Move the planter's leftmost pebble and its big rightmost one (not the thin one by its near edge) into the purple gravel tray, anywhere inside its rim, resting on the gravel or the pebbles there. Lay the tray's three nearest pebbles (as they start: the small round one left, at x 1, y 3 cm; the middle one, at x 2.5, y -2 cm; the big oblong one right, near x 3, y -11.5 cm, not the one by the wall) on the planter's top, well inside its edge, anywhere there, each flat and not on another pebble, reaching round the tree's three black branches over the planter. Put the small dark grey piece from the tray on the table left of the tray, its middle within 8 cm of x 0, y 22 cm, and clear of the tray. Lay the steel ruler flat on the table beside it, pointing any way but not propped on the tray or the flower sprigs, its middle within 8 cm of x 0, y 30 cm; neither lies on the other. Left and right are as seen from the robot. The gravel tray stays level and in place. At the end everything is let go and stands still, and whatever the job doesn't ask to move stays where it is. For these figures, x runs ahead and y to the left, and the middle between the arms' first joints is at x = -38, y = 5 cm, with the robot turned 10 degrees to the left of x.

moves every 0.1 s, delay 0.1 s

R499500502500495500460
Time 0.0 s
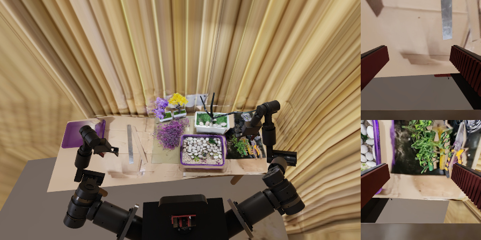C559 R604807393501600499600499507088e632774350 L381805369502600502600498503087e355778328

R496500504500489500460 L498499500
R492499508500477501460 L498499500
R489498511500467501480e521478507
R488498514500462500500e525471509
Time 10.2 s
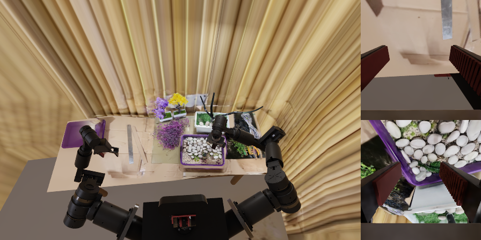C559 R557817392515595526409503542059e618757365 L381805369502600501600498503087e355778328

hold
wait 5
R503503506499503501480
R505506511497505503481
R511512522495511506487
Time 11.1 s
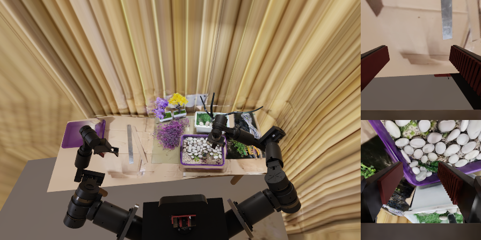C559 R558817394515596525410502544045e619757364 L381805369502600501600498503087e355778328

R516517531493516508500
R517522531493516508500
R514525526494514508500
R509523515496508504500
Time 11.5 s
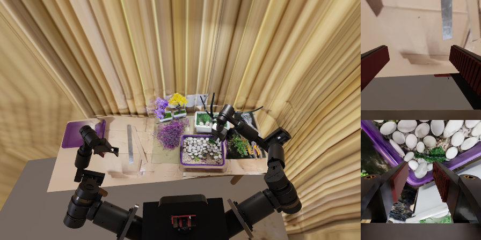C559 R562824405508599514420498560038e624758363 L381805369502600501600498503087e355778328

R505518507498502501500
R502509502
R500503500
hold
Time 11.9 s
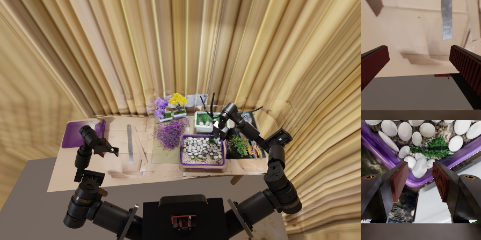C559 R564830409506599511423498564038e626760361 L381805369502600501600498503087e355778328

hold
R501506501497502502500
R502511503494503503500
R503514501494503503500
R501512502496502502500
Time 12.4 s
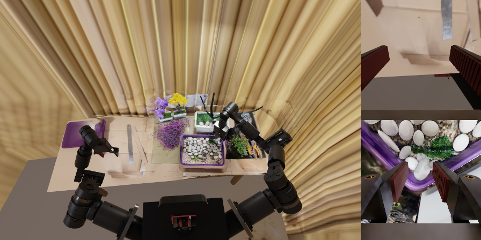C559 R565833409505600506424500566038e626760361 L381805369502600501600498503087e355778328

R501511501
R500511500
R500510500
R500509500
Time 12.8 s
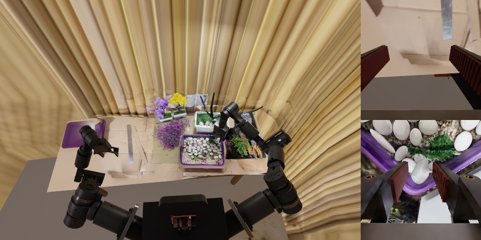C559 R565837410503600503425500566038e625761361 L381805369502600501600498503087e355778328

R500505500
R500502499
hold
hold
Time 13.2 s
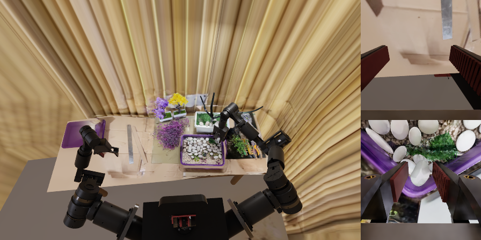C559 R565839410503600503425500567038e625762360 L381805369502600501600498503087e355778328

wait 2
R501501501500500500495
R502501502500500500495
R501500501500500500463
R500500501500500500466
R500500501500500500472
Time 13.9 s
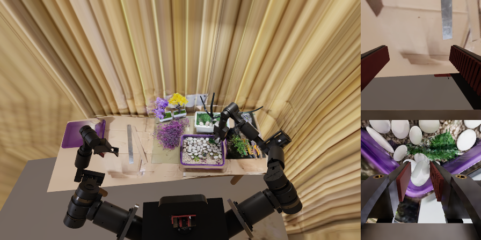C559 R565839410503600503425500566029e625762360 L381805369502600501600498503087e355778328

R500500501500500500472
R500501500500500500472
R499494499
R498487498
R495474494
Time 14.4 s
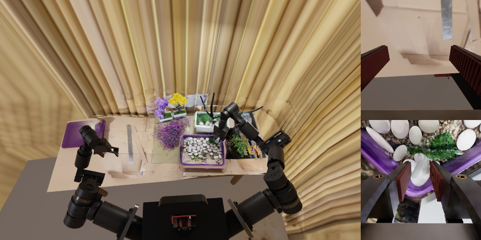C559 R565838409503600502425501567029e625762360 L381805369502600501600498503087e355778328

R492464489
R484468475499494501490
R478477462497489501490
R474486452496486501490
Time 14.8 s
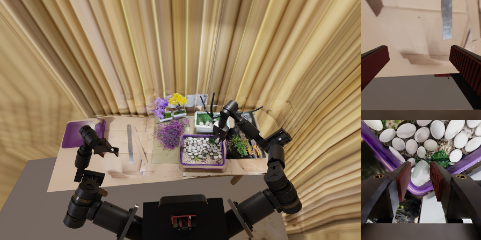C559 R561826402502600501422501563029e624760362 L381805369502600501600498503087e355778328

R471491446496485501490
R472496445496485501490
R474500448496485501490
R481515461497490501490
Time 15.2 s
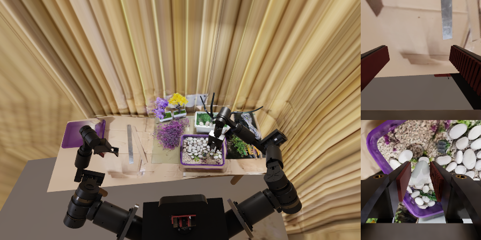C559 R551824380502600496411504546029e620763361 L381805369502600501600498503087e355778328

R487528473498494500490
R495527486
R499521494
R501515497
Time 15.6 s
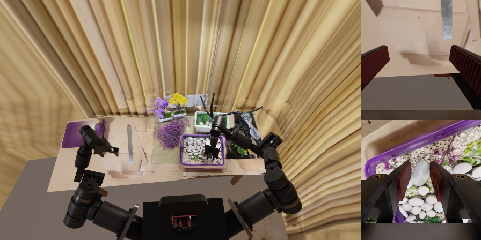C559 R547832370503600493408505538029e617767358 L381805369502600501600498503087e355778328

R500512498
R500506499
hold
hold
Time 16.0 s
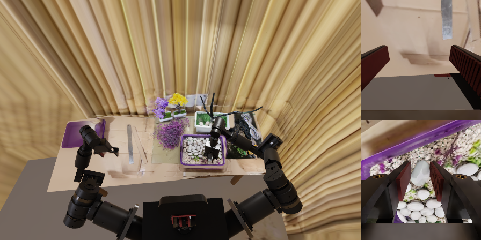C559 R547836370503600493408505538029e618769357 L381805369502600501600498503087e355778328

hold
R500500500500500500514
R500500500500500500511
R500500500500500500510
hold
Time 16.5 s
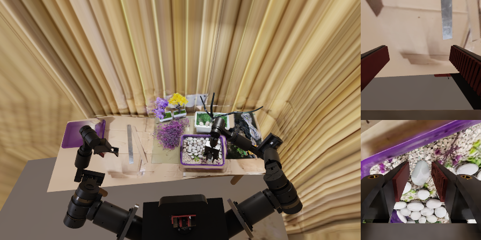C559 R547836370503600493408505538036e618769357 L381805369502600501600498503087e355778328

hold
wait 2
R500492501
R500484501
R503477503
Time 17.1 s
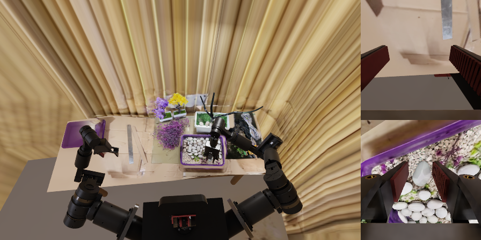C559 R548835369503600493408506538037e618768357 L381805369502600501600498503087e355778328

R505473506
R507481507500509500500
R507490506499517499500
R512495508497527499500
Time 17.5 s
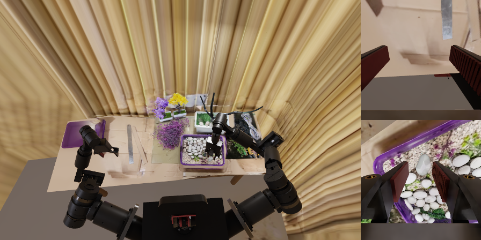C559 R549826372502600493411506546037e618766359 L381805369502600501600498503087e355778328

R518498509495536498500
R520502510495537498500
R519505509496535498500
R514506505497525498500
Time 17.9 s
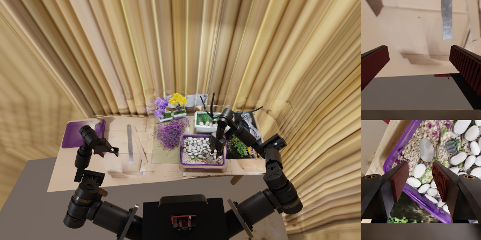C559 R556826375500599486445511583037e621768357 L381805369502600501600498503087e355778328

R509506503498514499500
R505510501499506500500e508501496
R504514500e509501496
R503509501
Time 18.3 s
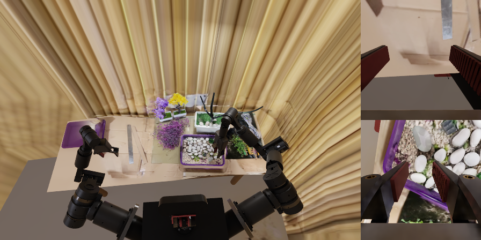C559 R559829377498599484462514591037e624770355 L381805369502600501600498503087e355778328

R502503500
hold
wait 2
R500507499
R501513498
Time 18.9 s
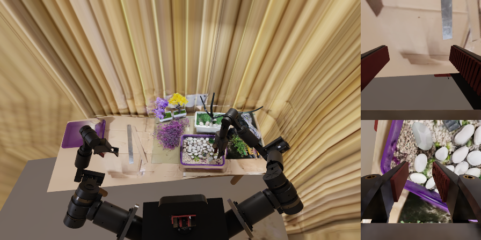C559 R560831377498599484462514591037e625770354 L381805369502600501600498503087e355778328

R501515498
R501514498
R500512498
R500511497
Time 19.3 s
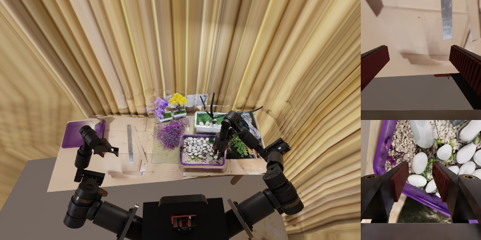C559 R560836377498599484462514591037e626772352 L381805369502600501600498503087e355778328

R500506498
hold
hold
hold
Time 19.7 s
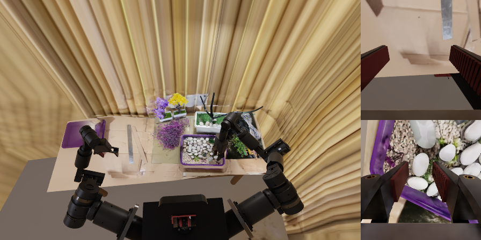C559 R560838376498599484462514591037e626773351 L381805369502600501600498503087e355778328

R500500500500500500463
R500500500500500500463
R500500501500500500474
R500500501500500500478
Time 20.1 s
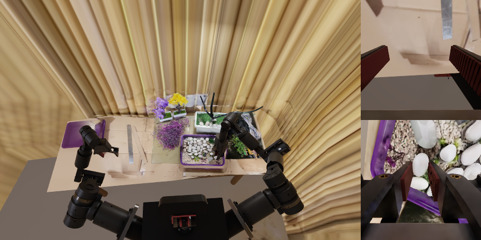C559 R560838376498599484462514591023e626773351 L381805369502600501600498503087e355778328

R500500500500500500478
R500500500500501500478
R500493502
R500486503
R502475507
R502466512
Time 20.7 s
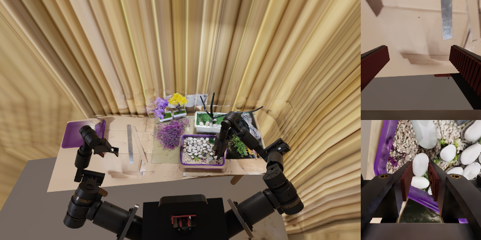C559 R561835376499599483462515591023e626771353 L381805369502600501600498503087e355778328

R505469520504490499490
R507475525508481497490
R512477538513473496490
R515478548515467495490
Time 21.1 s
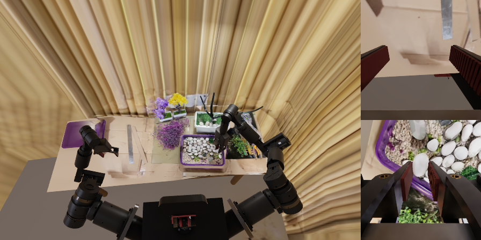C559 R562823385502600491445509583023e625763359 L381805369502600501600498503087e355778328

R518478553516466495490
R518477553517466495490
R518477553517466495490
R518478553516466495490
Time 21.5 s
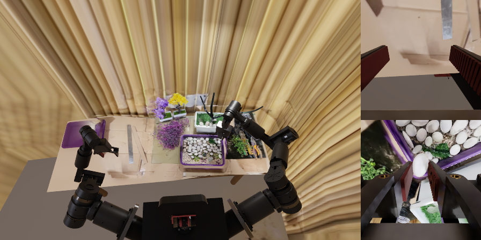C559 R568815407506598517410498544023e632751363 L381805369502600501600498503087e355778328

R517481550516468495490
R517484546515469496490
R513494532511477497490
R510501521507486498490
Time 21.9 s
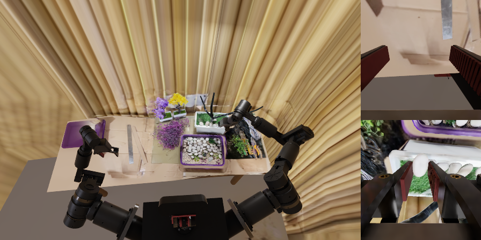C559 R572808426498592539400499497023e645742361 L381805369502600501600498503087e355778328

R505511519503493499490
R505518521
R502520516
R500519509
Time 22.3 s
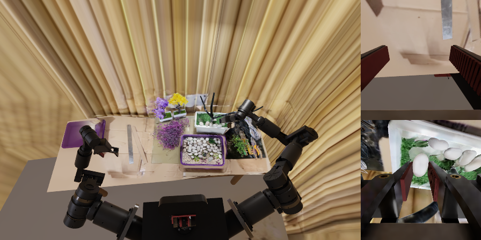C559 R574811436495590544401500487023e649742359 L381805369502600501600498503087e355778328

R500514505
R500511504
R499506502
R499502500e500497501
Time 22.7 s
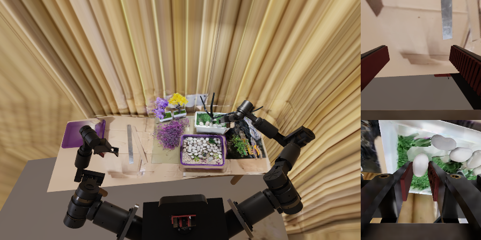C559 R574816438494590544401500488023e648745359 L381805369502600501600498503087e355778328

Re501495501
hold
hold
hold
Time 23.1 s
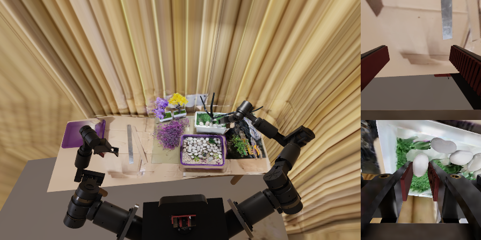C559 R574817438495590543401500487023e648744359 L381805369502600501600498503087e355778328

hold
R500500499500500500514
R500500500500500500511
R501500500500500500510
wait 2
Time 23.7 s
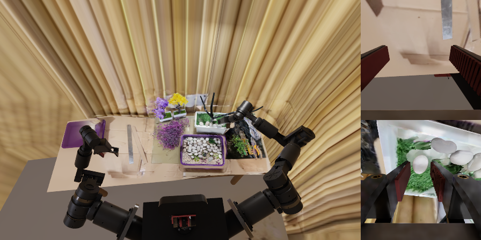C559 R574817438495590543401500488031e648744359 L381805369502600501600498503087e355778328

hold
hold
R500494497
R500488494
R496476487500500500509
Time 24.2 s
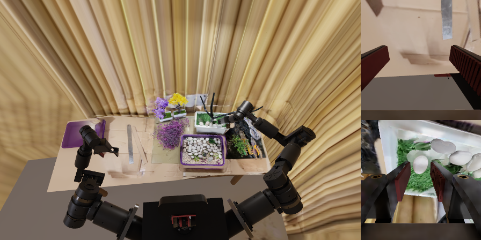C559 R574816437495590543401500488031e648743359 L381805369502600501600498503087e355778328

R491467480500500500509
R472472476496502499507
R457482475492505499500
R440489483490505501500
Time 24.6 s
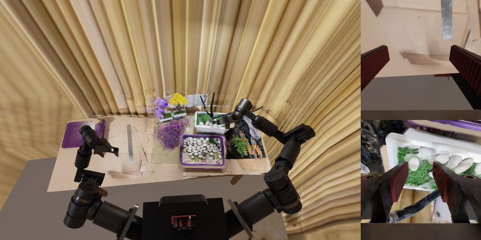C559 R568806428497592539400501492038e642741363 L381805369502600501600498503087e355778328

R436493491489506501500
R438495507488506501500
R441496521489506500500
R457507523492506500500
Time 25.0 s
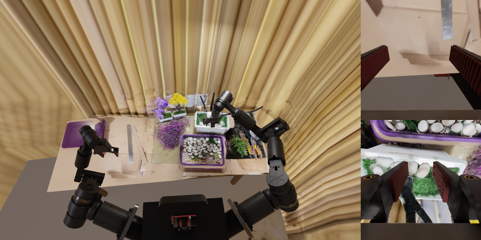C559 R545804427500597524400500501038e614743372 L381805369502600501600498503087e355778328

R470518517494503501500
R486520510497502501500
R496517505
R499510501
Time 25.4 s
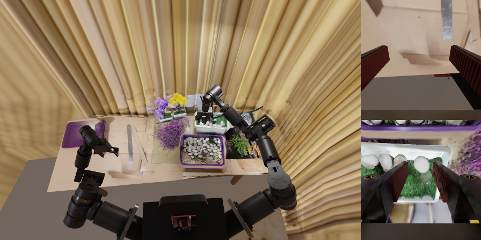C559 R535810433501598518400500505038e597740373 L381805369502600501600498503087e355778328

R500504500
hold
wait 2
R500506501
R500513502
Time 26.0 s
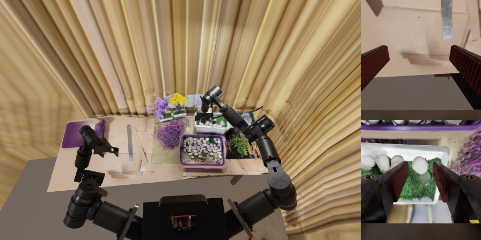C559 R534811433500598518400499505038e597741373 L381805369502600501600498503087e355778328

R501515502
R501514502
R500512502
R500511501
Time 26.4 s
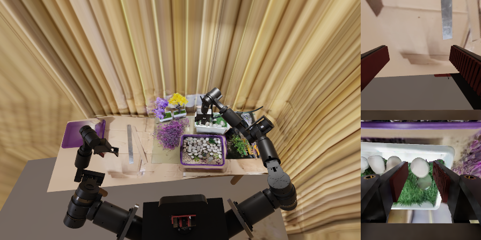C559 R534816434500598518400499505038e597743372 L381805369502600501600498503087e355778328

R500507500
R500503500
hold
hold
